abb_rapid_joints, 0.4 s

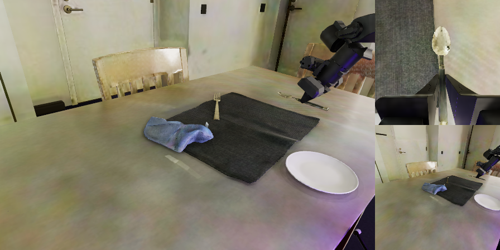R joints -30 136 108 -39 -14 -28, 495 -234 53, 46 2 -89, 3 -100 -1, 9. Camera 194 512 331, 66 -58 -47, -64 -77 3
MoveAbsJ [-29.7,136.0,107.7,-38.6,-14.4,-28.3], vmax, fine, tool0;
g_MoveTo 8.6;

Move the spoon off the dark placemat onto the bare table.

MoveAbsJ [-32.3,138.5,112.0,-40.9,-15.1,-30.0], vmax, fine, tool0;
g_MoveTo 0.0;
